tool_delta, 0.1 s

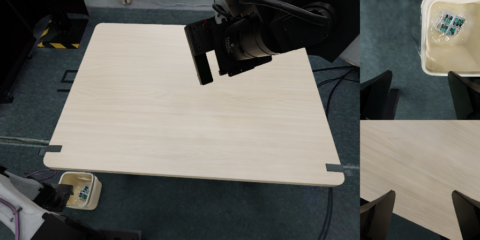R 75 334 314, -26 73 63, 92 0 39, 87. L -500 964 133, -28 96 -1, 6 3 100, 86. Camera 561, -2 87 49, 100 2 0

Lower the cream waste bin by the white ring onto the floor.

R500500500500500500501 L520505473498504499501
